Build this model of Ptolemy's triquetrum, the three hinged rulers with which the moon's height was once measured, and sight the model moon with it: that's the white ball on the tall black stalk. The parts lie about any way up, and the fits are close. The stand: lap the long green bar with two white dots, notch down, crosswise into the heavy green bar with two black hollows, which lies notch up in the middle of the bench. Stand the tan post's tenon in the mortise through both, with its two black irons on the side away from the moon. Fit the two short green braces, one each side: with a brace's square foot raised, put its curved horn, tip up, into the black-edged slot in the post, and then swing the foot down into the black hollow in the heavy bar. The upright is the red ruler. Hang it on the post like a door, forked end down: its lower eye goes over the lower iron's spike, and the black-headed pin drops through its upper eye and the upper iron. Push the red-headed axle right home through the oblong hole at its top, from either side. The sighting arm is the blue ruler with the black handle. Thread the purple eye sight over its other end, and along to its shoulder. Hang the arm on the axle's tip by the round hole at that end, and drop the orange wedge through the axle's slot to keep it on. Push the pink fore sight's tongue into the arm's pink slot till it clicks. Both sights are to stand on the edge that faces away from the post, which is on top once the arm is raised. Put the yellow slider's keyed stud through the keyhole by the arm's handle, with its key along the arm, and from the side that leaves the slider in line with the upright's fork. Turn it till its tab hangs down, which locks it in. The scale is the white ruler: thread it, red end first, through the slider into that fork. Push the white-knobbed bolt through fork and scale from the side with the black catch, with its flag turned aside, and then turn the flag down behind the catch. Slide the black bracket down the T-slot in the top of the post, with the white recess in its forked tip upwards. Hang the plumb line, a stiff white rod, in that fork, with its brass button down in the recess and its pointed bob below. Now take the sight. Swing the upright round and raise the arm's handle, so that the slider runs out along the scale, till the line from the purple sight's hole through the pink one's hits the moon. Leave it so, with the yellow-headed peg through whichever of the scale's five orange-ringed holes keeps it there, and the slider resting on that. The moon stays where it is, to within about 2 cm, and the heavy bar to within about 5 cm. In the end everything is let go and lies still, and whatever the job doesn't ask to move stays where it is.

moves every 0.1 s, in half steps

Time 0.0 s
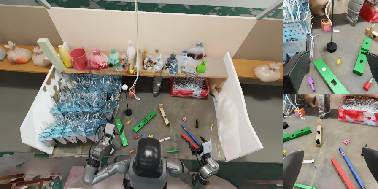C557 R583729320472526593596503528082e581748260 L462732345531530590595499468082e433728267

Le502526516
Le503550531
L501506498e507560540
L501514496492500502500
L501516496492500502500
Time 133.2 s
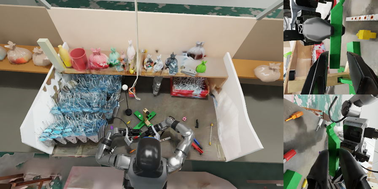C557 R500750326414532461468406493015e568714322 L503753337596528509474595481027e440747297

L499496504
L499496504
L499496504
L488494504
L479494503
L455486499
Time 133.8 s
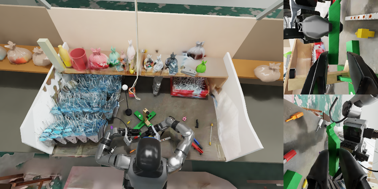C557 R500750326414533461467406493015e568714322 L500753337595529509473595481027e439745297

L438478495
L438470500498496499500
L447462504498496496500
L472446520491490492500
L491436535485486490500
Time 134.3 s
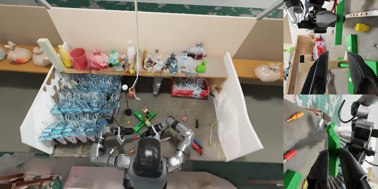C557 R500750326414533461467406493015e568714322 L490746338595529511474594478027e434737296

L517426557474480485500
L534420568466476480500
L540420577453470476500
L541422580446468474500
R500494507499506502490 L532432579439466472500
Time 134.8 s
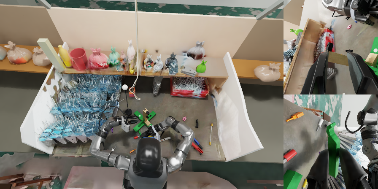C557 R500750326414533462467406493015e569714321 L498728354596518522495587451027e435729305

R499486516501510503490 L523444578436464470500
R498466535502520508490 L511464574437462473500
R499450549502528511490 L505476575440460475500
R503428576501540517490 L498498573445458478500
R504412592500548519490 L492512569449458483500
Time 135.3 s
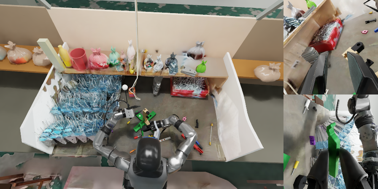C557 R500739337405525481475403497015e572711319 L501722369590515542527556422027e439727312

R516406606498554521490 L486534561455462492500
R526406613498558521490e519488482 L486548551462466496500
R538428616495558518490e516500487 L479570536467470502500
R545442616493556517490 L475582524471472507500
R556474621492558512490 L468582520476474511500
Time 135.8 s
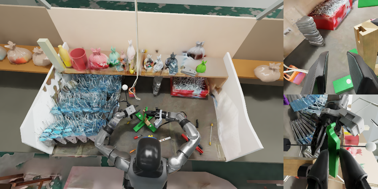C557 R507723362403513522488401507015e574708316 L498738377578530555546534418027e441729314

R566500628491562511490 L468574520482478509500
R567536616491558503490 L471556519487482508500
R561560600492550497490 L471544519492484509500
R545588573493540488490e495546511 L476528515496486507500
R536608555492534483490e494552513 L480518513498490503500
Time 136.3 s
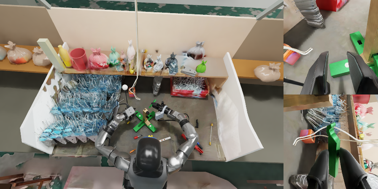C557 R519735383419517556493402518015e573714318 L493750379570540559552527419027e441732313

R521618533488526471490 L486506510501494503500
R511620519483520465490 L492498509
R508612503477516463490 L496492507
R504604491471514464490 L496490507
R499576483474512471490 L494490508
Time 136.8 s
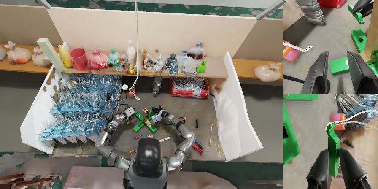C557 R521759385434544561474410536015e571719320 L492752379569541559553527420027e441732313

R493556481477510477490e496506502 L494490508
R485530478486504486490e500506500 L494490508
R477510477496500492490 L496488507
R479500481 L496488507
R486500486 L497490505
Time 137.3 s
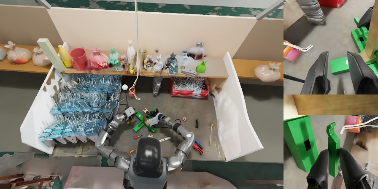C557 R518765381440554559469416545015e571720320 L492752379569541560553527420027e441732313

R492496494 L497490505
R497496498 L497488505
R497494501 L497490505
R497494501 L497490505
R499494502 L497490505
R497494501 L497490505
R496494502 L497490505
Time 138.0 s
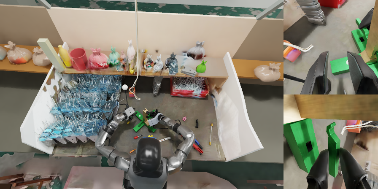C557 R518765380440555559468417545015e571720320 L492751379569541560553528420027e441732313

R496494502 L497492505
R496494502 L498494503
R497494501 L499496502
R497494501 L499496502
R497496501
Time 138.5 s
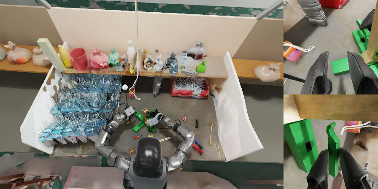C557 R517765380440554559468416545015e571720320 L492751380568540561554528421027e441732313

R499496502
R499496502
R495498497499498497490
R494500494496496495490
R494500494496496495490
R491500492
R490500493
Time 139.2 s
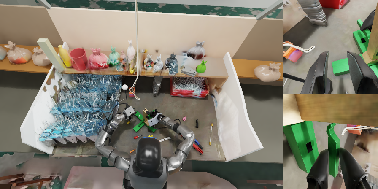C557 R517765379441557557466418545015e571719320 L492750380568540561554529421027e441732313

R494500494
R498500496
R498498496
R497500498
R497500498
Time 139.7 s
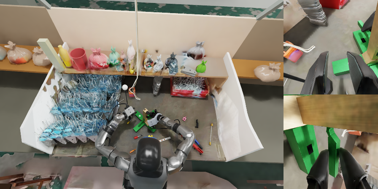C557 R516765379441557557465418546015e571719320 L492750380568540561554529421027e441732313

R496500499
R494500498
R494498498
R492498497
R492498497
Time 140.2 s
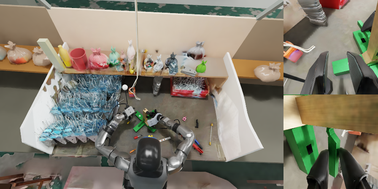C557 R516765379441557558465418546015e571719320 L492750380568540561554529421027e441732313

R493500496
R494500494
R493500493
R494500491
R493500493
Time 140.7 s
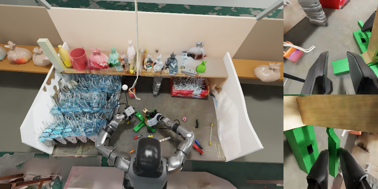C557 R516765379442557558465418546015e571719320 L492750380568540561554529421027e441732313

R493500493
R492500494
R490500493
R489500495
R487500494
